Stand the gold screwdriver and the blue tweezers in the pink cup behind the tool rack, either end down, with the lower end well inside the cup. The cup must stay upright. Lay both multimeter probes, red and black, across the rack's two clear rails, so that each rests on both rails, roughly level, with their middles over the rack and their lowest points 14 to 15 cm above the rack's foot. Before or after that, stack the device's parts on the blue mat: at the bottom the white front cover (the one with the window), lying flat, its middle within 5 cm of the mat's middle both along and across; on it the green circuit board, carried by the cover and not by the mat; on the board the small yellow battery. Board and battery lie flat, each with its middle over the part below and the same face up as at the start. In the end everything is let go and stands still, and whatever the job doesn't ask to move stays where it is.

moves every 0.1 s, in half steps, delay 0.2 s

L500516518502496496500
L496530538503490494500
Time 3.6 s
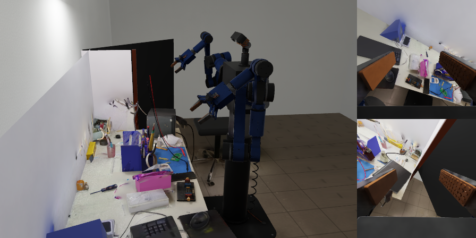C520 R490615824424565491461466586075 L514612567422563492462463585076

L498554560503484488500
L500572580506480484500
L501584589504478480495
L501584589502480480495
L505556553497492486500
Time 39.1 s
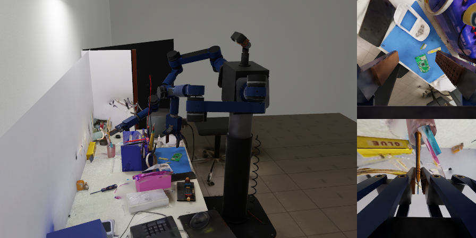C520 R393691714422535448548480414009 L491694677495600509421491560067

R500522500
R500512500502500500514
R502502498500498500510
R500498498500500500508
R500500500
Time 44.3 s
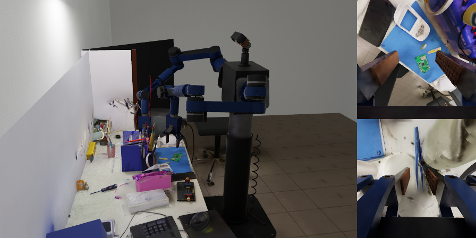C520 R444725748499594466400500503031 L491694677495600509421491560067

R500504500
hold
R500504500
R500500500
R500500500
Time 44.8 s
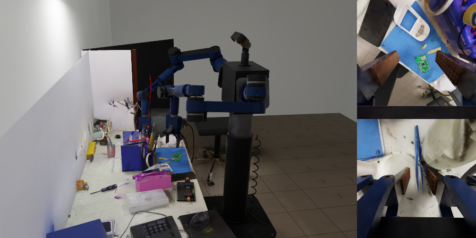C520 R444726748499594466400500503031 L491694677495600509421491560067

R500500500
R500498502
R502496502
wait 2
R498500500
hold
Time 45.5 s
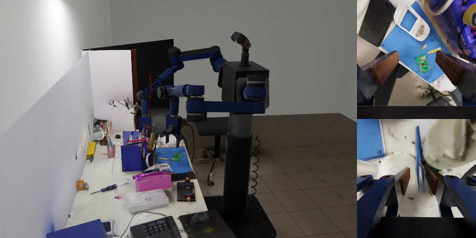C520 R444725748500594466400501503031 L491694677495600509421491560067

R498502500500502500469
R500502500500502500469
R500500500500500500482
R498500502500500500495
R498500500500500500495
R500500500500500500495
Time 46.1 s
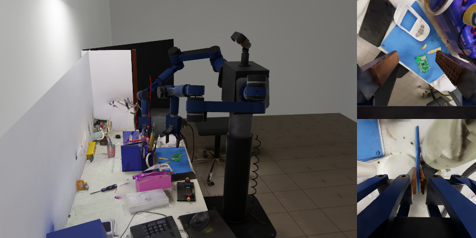C520 R444725748499594466400500503007 L491694677495600509421491560067

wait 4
R504478502
R508454503500502500495
R507424511495514506495
R508402517491524509495
R498388516480536516495
R489380509471548525495
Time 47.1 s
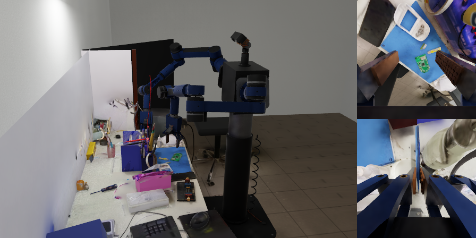C520 R447711749493593463401498514007 L491694677495600509421491560067

R472394501476538540495
R458418496485524549495
R477450492491512531495
R478474494517482534495
R468478497540462548495
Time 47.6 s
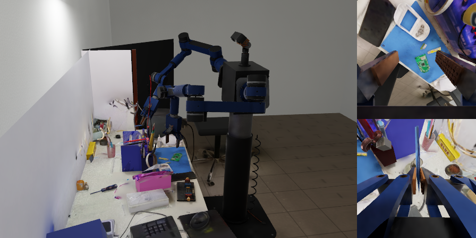C520 R440687748453575454415474546006 L491694677495600509421491560067

R467476493543458550495
R467478493544458548495
R469478493544456548495
R469478493543458550495
R466480495543458550495
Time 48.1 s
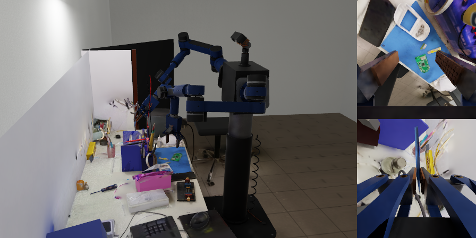C520 R429680748435565461432427492006 L491694677495600509421491560067

R469482493544458548495
R468482495544460548495
R468482495546458549495
R469484491546458549495 L504516520498492498500
R469488487543460550495 L508530539496484496500
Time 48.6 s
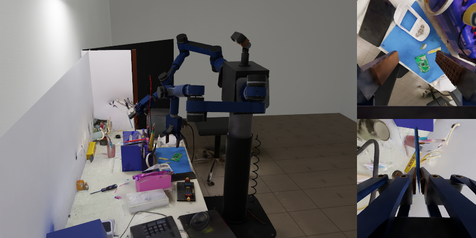C520 R420674747424550457480421443006 L491694677495600509421491560067

R468504455545464551495 L518550564494474495500
R467522424547468553495 L520566584491466493500
R475532405540476546495 L524572589491468491500
R482538400534484540495 L524574587493470493500
R492530421524488526495 L517562550494484495500
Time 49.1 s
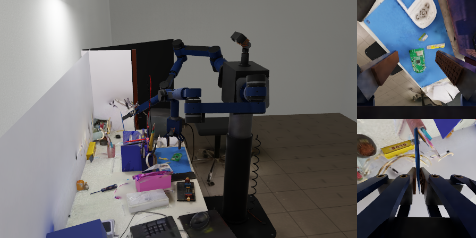C520 R409675732420531449540463416006 L494708694499600501407499537067

R497522443515490515495 L510550517
R496510476507496509495 L502526502
R503504494 L502506500
hold
hold
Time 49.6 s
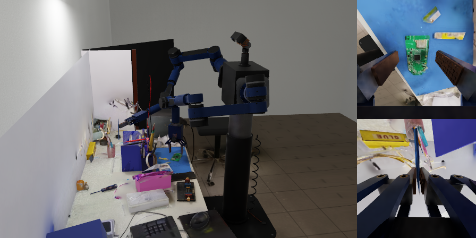C520 R408679720419525447550481415006 L497719700501600499405502530067

hold
R483504490502498500495
R466506481
R456506476502496500495
R452510473502494500495
R464522482
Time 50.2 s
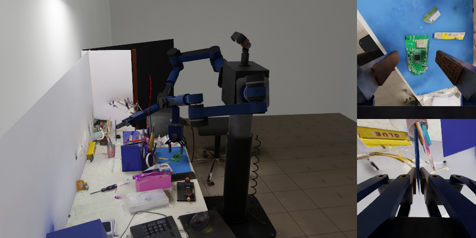C520 R401681717420526446551483416006 L497719700501600499405502530067

R477536490502498500500
R490542497
R500500500
R500500500
R496506502
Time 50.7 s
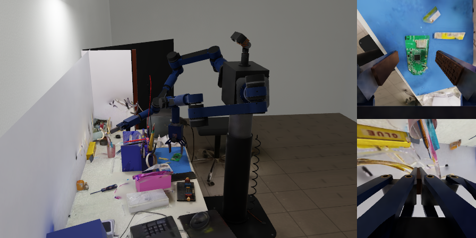C520 R395686715421527445553484417000 L497719700501600499405502530067

R502506500
hold
hold
hold
hold
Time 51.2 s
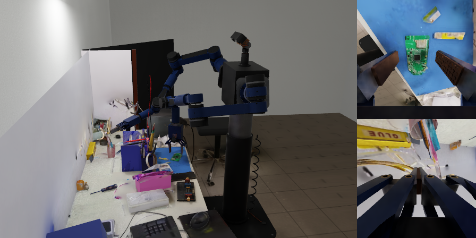C520 R395687715421527445553484416000 L497719700501600499405502530067

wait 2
R500502502493504491500
R501504506488508483500
R503502508479516470500
R507502511470522459500
R507502509464526456500
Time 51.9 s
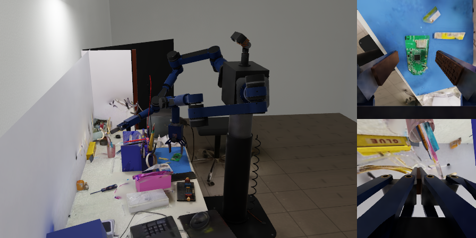C520 R396688716421531447546472416000 L497719700501600499405502530067

R507502507462528454500
R508502505462530454500
R503502506464534456500
R503508506464534458500
R501510506464536458500
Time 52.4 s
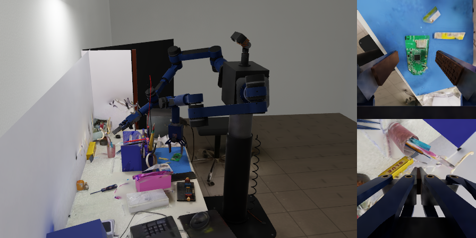C520 R398690718425548454502432426000 L497719700501600499405502530067

R501516508466538459500
R501518508466538460500
R503522510466540460500
R503526512466542459500
R505528513468540461514
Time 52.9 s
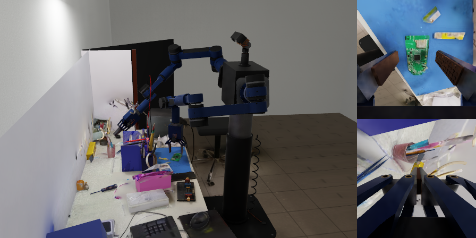C520 R399696721433563462446423467000 L497719700501600499405502530067

R507530515468542461507
R509530515468542461511
R511530515467542463505
R511528515467544463512
R510526517467544463510
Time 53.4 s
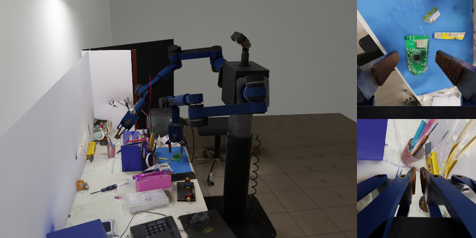C520 R402703724443574465418444513009 L497719700501600499405502530067

R510524517469546463515
R510526519471548463511
R510530517479546466513
R510534517485546466508
R509528511494536475505
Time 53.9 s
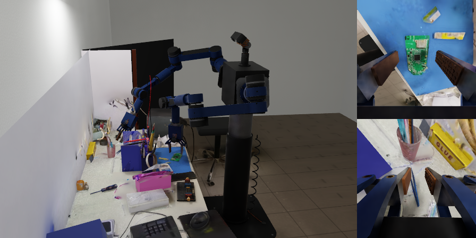C520 R405710729456582464423485562028 L497719700501600499405502530067

R507522509502522484500
R504510502501510492500
hold
hold
hold
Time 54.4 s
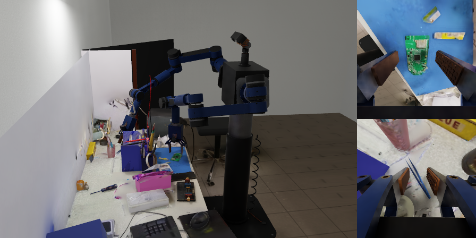C520 R407716732462588471439500579034 L497719700501600499405502530067

R503516508502488496500
R507534515505476494500
R505536515505480494500
R505532511503486494500
R504524504500494498500
R502520502
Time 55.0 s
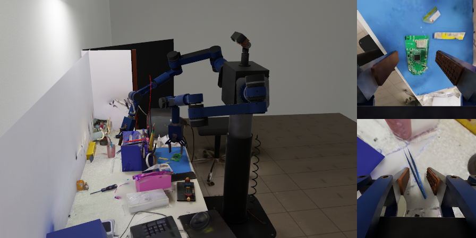C520 R408722734471590469427500568034 L497719700501600499405502530067

R500510500
hold
hold
hold
R500502500
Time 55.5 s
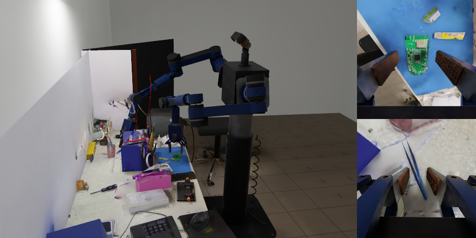C520 R408725735471590469427500568034 L497719700501600499405502530067

R500504500
R500504500
R500504500
R502504500
R500500500
R500500500
hold
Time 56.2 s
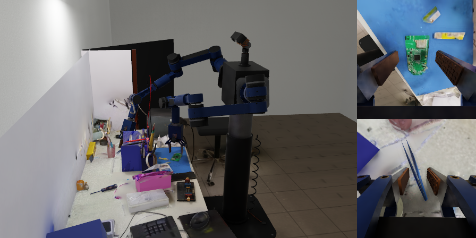C520 R408726735471590469427500568035 L497719700501600499405502530067

R502498500
R502498502
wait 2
R498500500
R496500502502498500500
R498500502502498500466
R500500498500500500466
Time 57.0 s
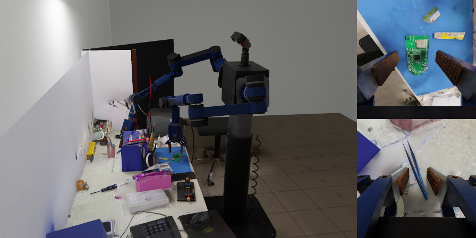C520 R408726735471590469427500568035 L497719700501600499405502530067

R498498500500500500478
R500500500
R500500500
R496500502500500500504
hold
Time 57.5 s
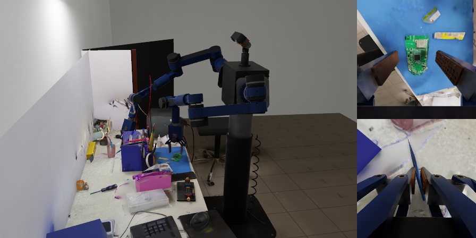C520 R409725735471591469426500568009 L497719700501600499405502530067

hold
hold
hold
hold
R500500500500500500489
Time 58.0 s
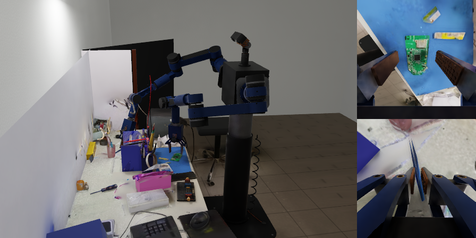C520 R408725735471591469426500568012 L497719700501600499405502530067

R500500500500500500489
R500500500500500500492
R500500500500500500492
R500502500500500500492
R500500500
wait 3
R500500500500500500514
R500500500500500500511
R500498500500492500509
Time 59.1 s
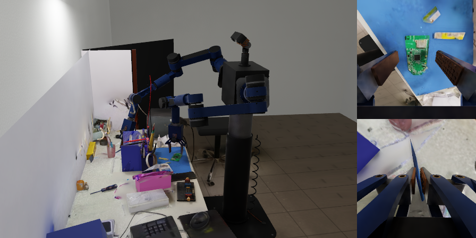C520 R408725735471591469426500568010 L497719700501600499405502530067

R502498500500486500500
R500500500500486500500
R500500500500484500500
R500500500500484500500
R500502500500486500500
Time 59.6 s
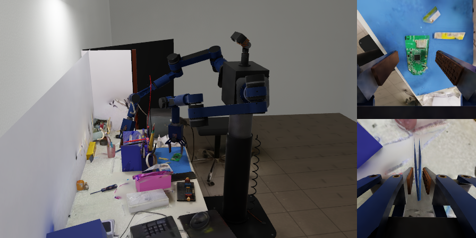C520 R408725735474591466419499559018 L497719700501600499405502530067

hold
hold
hold
hold
R500500500500506500500
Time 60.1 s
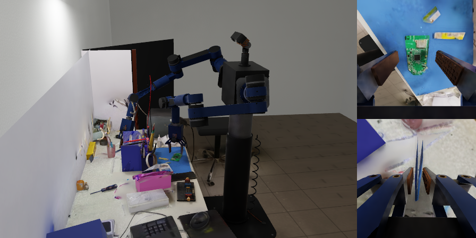C520 R408725735477591465415499552018 L497719700501600499405502530067

R500502500498512498500
hold
hold
hold
hold
hold
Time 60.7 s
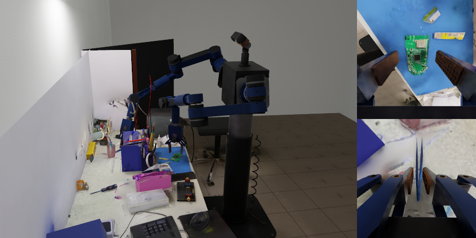C520 R409725735477591465418501557018 L497719700501600499405502530067

R500502500500500500496
hold
hold
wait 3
R500500500500500500486
R500500500500500500486
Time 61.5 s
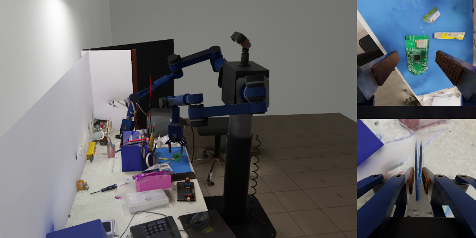C520 R408725735476591465418501557015 L497719700501600499405502530067

R500502500500500500493
R500500500500500500493
R500500500500500500493
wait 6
R500498502
R502496502
hold
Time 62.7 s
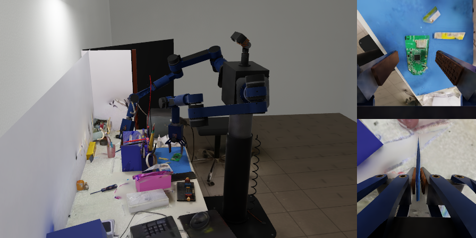C520 R408725735476591465418501557008 L497719700501600499405502530067

hold
hold
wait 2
R500494500
R498490500
R494482501
